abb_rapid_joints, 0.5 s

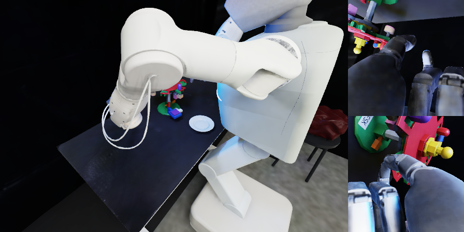R joints 137 -23 -56 125 53 -59 -4, 407 -74 197, 30 59 -75, -26 80 54, 0, tips -39 -91 193, -39 -95 193, -26 -75 100, -5 -78 93, 13 -85 83. L joints 129 -56 -80 94 -44 -40 21, 504 297 183, 34 -55 -77, 94 23 25, 22, tips -42 80 195, -42 109 195, -25 77 99, -4 79 94, 15 84 84. Camera -80 660 622, 51 -60 -62, -77 -64 0
T_ROB_R: MoveAbsJ [136.6,-22.6,-55.7,125.0,53.3,-59.5,-3.9], vmax, fine, tool0;
T_ROB_R: g_MoveTo 0.0;
T_ROB_R: Set_thumb [-38.8,-91.2,193.0];
T_ROB_R: Set_index [-39.1,-95.4,193.3];
T_ROB_R: Set_middle [-25.6,-75.4,100.2];
T_ROB_R: Set_ring [-4.6,-77.8,93.4];
T_ROB_R: Set_little [13.5,-84.6,83.3];
T_ROB_L: MoveAbsJ [129.2,-55.5,-80.1,93.6,-43.9,-39.7,20.8], vmax, fine, tool0;
T_ROB_L: g_MoveTo 21.7;
T_ROB_L: Set_thumb [-42.2,80.1,194.8];
T_ROB_L: Set_index [-41.6,109.3,195.0];
T_ROB_L: Set_middle [-24.6,76.6,99.3];
T_ROB_L: Set_ring [-4.4,78.7,94.3];
T_ROB_L: Set_little [14.9,84.0,84.1];

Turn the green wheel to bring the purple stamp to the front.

T_ROB_R: MoveAbsJ [136.9,-18.3,-54.9,123.0,70.5,-59.1,2.9], vmax, fine, tool0;
T_ROB_R: Set_thumb [-38.9,-91.0,193.1];
T_ROB_R: Set_index [-38.9,-94.9,193.0];
T_ROB_R: Set_middle [-25.7,-75.5,100.1];
T_ROB_R: Set_little [13.4,-84.7,83.3];
T_ROB_L: g_MoveTo 23.8;
T_ROB_L: Set_index [-41.3,108.6,194.7];
T_ROB_L: Set_little [14.8,84.1,84.1];
